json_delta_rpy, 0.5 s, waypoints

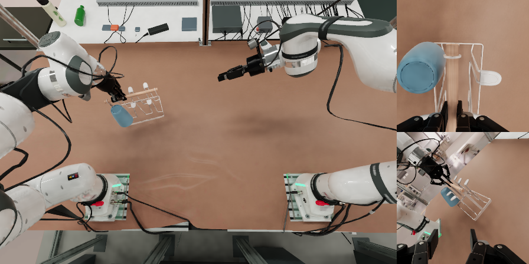R 444 -57 329, -10 92 -38, 71 -20 -67, 49. L 408 397 239, 5 -14 -99, 96 28 1, 15. Camera -10 32 937, 32 1 -95, -1 -100 -2

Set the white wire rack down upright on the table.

{"right": {"position": {"x": 11.7, "y": 9.4, "z": -34.8}, "rotation": {"roll": -18.5, "pitch": -31.4, "yaw": 20.5}}, "left": {"position": {"x": 40.6, "y": -194.9, "z": 4.1}, "rotation": {"roll": -1.4, "pitch": -0.1, "yaw": -9.9}, "grip": 0.00}}
